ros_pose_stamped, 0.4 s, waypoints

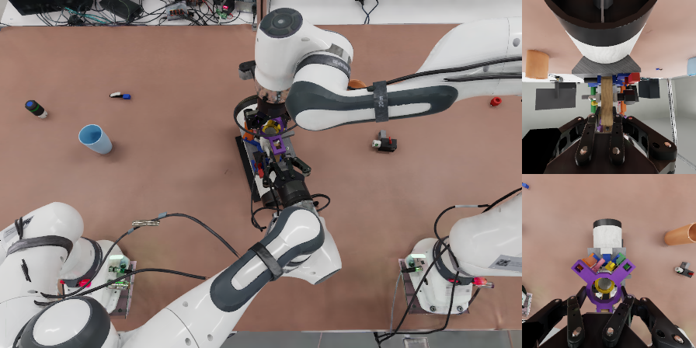R 323 -14 300, -1 2 -100, 29 -96 -2, 69. L 266 -30 252, 93 27 -24, -28 96 0, 24. Camera -87 14 1038, 35 0 -94, -1 -100 0
right_pose: {position: {x: 0.3232, y: -0.0141, z: 0.3002}, orientation: {x: -0.989, y: -0.146, z: 0.003, w: 0.009}}
right_gripper: {position: 0.0690}
left_pose: {position: {x: 0.2660, y: -0.0301, z: 0.2525}, orientation: {x: -0.112, y: 0.778, z: 0.088, w: 0.612}}
left_gripper: {position: 0.0240}

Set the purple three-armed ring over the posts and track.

right_pose: {position: {x: 0.3236, y: -0.0139, z: 0.2987}, orientation: {x: -0.989, y: -0.146, z: 0.002, w: 0.010}}
right_gripper: {position: 0.0289}
left_gripper: {position: 0.0000}
